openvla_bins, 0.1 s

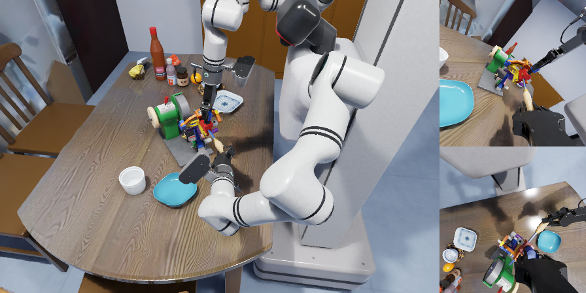R -40 -105 881, -12 62 78, -32 72 -62, 26. L 9 17 874, 1 -41 91, 67 -67 -31, 21. Camera 807, -1 -70 -71

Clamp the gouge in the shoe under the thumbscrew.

128 128 128 128 128 128 76 127 127 129 128 128 128 0
